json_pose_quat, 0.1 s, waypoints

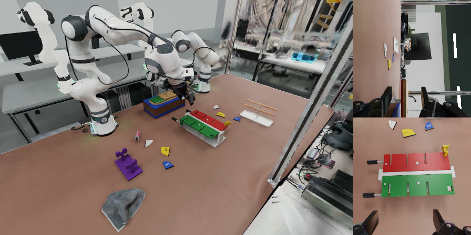R 444 -143 303, -3 41 -91, 100 6 0, 84. L -18 209 127, 96 30 2, -2 -1 100, 46. Camera 1050 -716 775, -63 52 -58, 64 77 0
{"right": {"position": [0.444, -0.143, 0.303], "rotation": [0.153, -0.671, -0.711, -0.143], "gripper": 0.084}, "left": {"position": [-0.018, 0.209, 0.127], "rotation": [0.422, 0.417, 0.564, 0.575], "gripper": 0.046}}

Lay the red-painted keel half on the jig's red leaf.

{"right": {"position": [0.444, -0.137, 0.315], "rotation": [0.170, -0.661, -0.714, -0.157], "gripper": 0.085}, "left": {"position": [-0.011, 0.210, 0.122], "rotation": [0.431, 0.434, 0.560, 0.560]}}
